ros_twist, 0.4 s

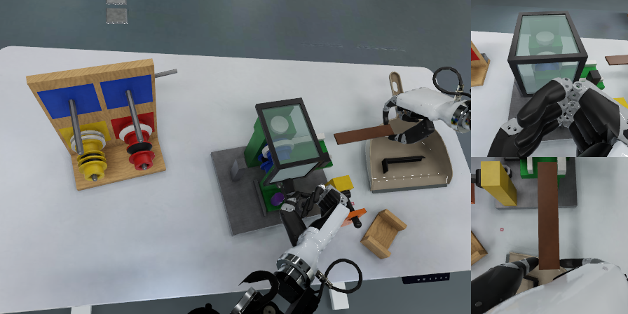R 482 -285 147, -5 38 -92, 99 16 2, 25, tips -33 99 196, -38 150 215, -44 110 161, -64 116 153, -85 122 146. L 331 -47 169, 80 10 -59, 12 -99 0, 0, tips 41 119 192, 43 156 203, 46 120 151, 68 124 144, 89 128 137. Camera 146 195 762, 39 -19 -90, -7 -98 18

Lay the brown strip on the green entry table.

right_twist: {linear: {x: -0.013, y: 0.074, z: -0.014}, angular: {x: 0.01, y: 0.00, z: -0.02}}
right_gripper: {position: 0.011}
right_thumb: {thumb_x: 0.000, thumb_y: 0.000, thumb_z: 0.000}
right_index: {index_x: 0.000, index_y: 0.000, index_z: 0.000}
right_middle: {middle_x: 0.000, middle_y: 0.000, middle_z: 0.000}
right_ring: {ring_x: 0.000, ring_y: 0.000, ring_z: 0.000}
right_little: {little_x: 0.000, little_y: 0.000, little_z: 0.000}
left_twist: {linear: {x: 0.000, y: 0.000, z: 0.000}, angular: {x: 0.00, y: 0.00, z: 0.00}}
left_gripper: {position: 0.000}
left_thumb: {thumb_x: 0.000, thumb_y: 0.000, thumb_z: 0.000}
left_index: {index_x: 0.000, index_y: 0.000, index_z: 0.000}
left_middle: {middle_x: 0.000, middle_y: 0.000, middle_z: 0.000}
left_ring: {ring_x: 0.000, ring_y: 0.000, ring_z: 0.000}
left_little: {little_x: 0.000, little_y: 0.000, little_z: 0.000}
